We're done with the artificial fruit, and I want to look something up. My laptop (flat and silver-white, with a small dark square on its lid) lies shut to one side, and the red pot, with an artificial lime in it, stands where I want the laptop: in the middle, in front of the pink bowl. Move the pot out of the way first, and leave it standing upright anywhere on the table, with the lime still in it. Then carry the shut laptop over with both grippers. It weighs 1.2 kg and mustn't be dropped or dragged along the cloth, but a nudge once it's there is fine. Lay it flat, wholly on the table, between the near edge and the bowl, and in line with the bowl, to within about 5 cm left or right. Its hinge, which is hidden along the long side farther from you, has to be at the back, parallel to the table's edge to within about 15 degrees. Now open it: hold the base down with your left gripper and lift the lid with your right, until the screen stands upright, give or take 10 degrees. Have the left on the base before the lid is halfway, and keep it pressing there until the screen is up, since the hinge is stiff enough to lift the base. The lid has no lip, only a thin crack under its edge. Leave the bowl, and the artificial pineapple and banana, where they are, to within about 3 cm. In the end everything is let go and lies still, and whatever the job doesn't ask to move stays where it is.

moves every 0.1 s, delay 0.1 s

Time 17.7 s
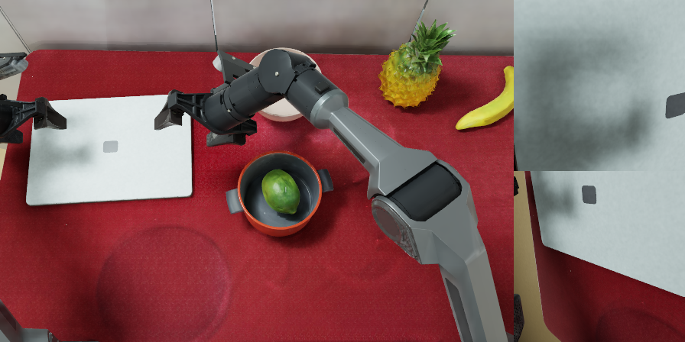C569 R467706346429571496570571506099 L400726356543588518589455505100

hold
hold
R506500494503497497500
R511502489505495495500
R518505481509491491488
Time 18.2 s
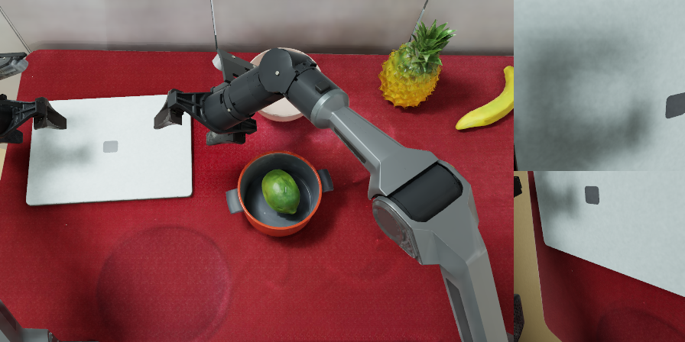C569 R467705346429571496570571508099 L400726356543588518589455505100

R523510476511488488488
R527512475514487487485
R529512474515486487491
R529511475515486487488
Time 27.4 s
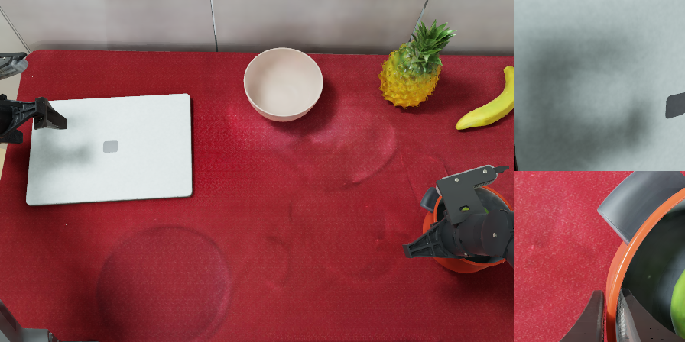C569 R572723308488596527596503529006 L400726356543588518589455505100

R519504501504505499494
R516505501503504498494
R511503501502502498494
R507503501
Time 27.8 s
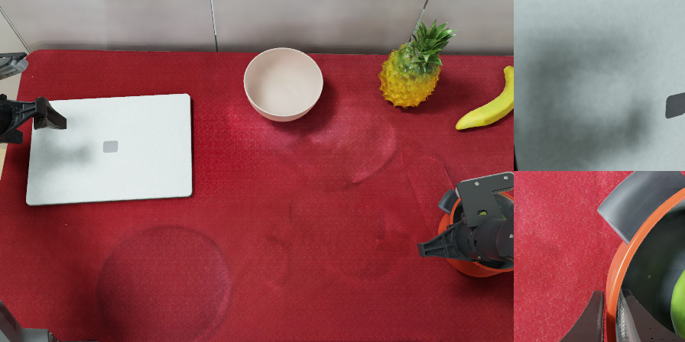C569 R578725308491595529598503521006 L400726356543588518589455505100

R505504501
R504505501502499499494
R503503501
R502505499
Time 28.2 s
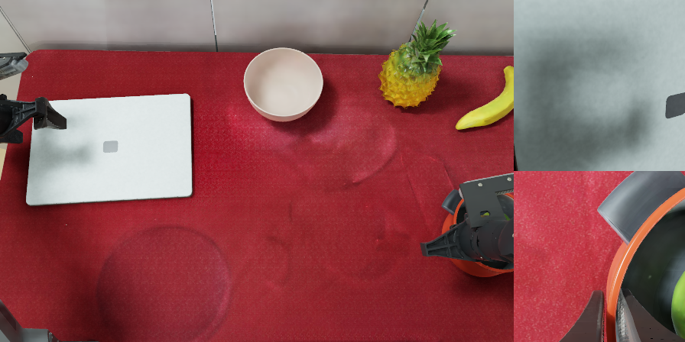C569 R580727309492595531598502520007 L400726356543588518589455505100

R500507497
R499506496
R499505495
R498504494
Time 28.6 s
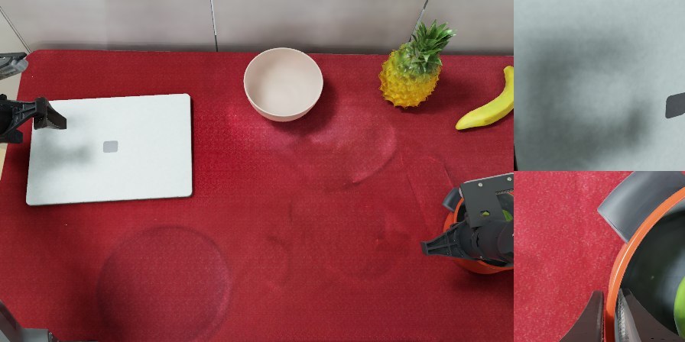C569 R581729310492594532598501521007 L400726356543588518589455505100

R498503494499500500522
R498503493499500501522
R498502494499500501516
R498500496
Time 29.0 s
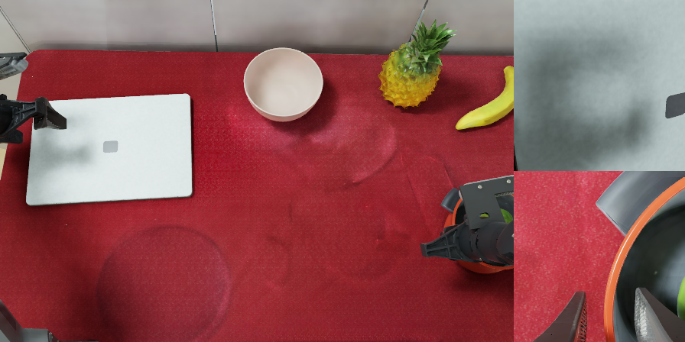C569 R581730309492595532598502520027 L400726356543588518589455505100

R498499498
R498499498
hold
hold
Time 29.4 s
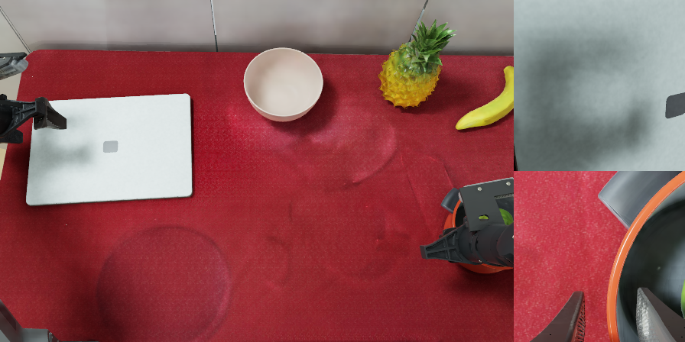C569 R580730308492595531598502520028 L400726356543588518589455505100

hold
hold
hold
hold
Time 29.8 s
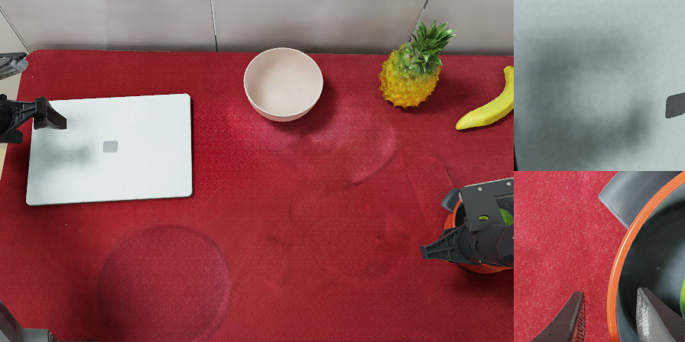C569 R580730308492594532598502520028 L400726356543588518589455505100

hold
R500494498
R501488496
R501480493
R501473492
R497466498500500501505
